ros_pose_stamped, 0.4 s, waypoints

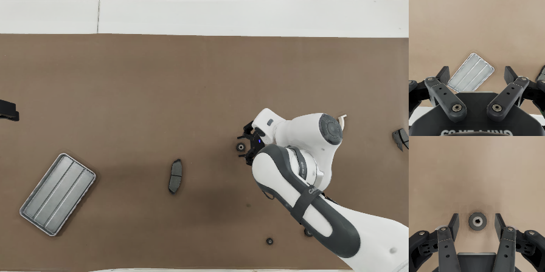R 533 -121 37, -2 41 -91, 100 6 1, 55. L 561 456 321, 1 0 -100, 11 -99 0, 88. Camera 445 10 887, 14 -1 -99, 0 -100 1
right_pose: {position: {x: 0.5326, y: -0.1206, z: 0.0365}, orientation: {x: -0.671, y: -0.711, z: -0.147, w: 0.151}}
right_gripper: {position: 0.0554}
left_pose: {position: {x: 0.5615, y: 0.4564, z: 0.3209}, orientation: {x: 0.998, y: 0.057, z: 0.006, w: 0.000}}
left_gripper: {position: 0.0878}

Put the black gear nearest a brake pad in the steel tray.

right_pose: {position: {x: 0.5333, y: -0.1226, z: 0.0177}, orientation: {x: -0.670, y: -0.716, z: -0.133, w: 0.147}}
right_gripper: {position: 0.0563}
